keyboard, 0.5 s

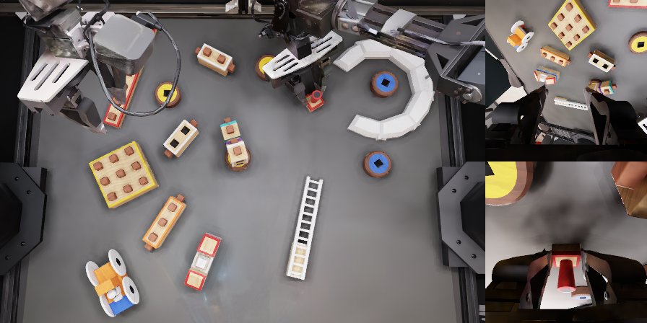R 139 697 232, 26 87 -43, 86 0 52, 30. L -179 479 137, 22 86 -46, 29 39 87, 50. Camera 712, 0 99 14, 100 0 0

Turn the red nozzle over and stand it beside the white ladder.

R> d16 r30 s18 i12 e4 l13 x30
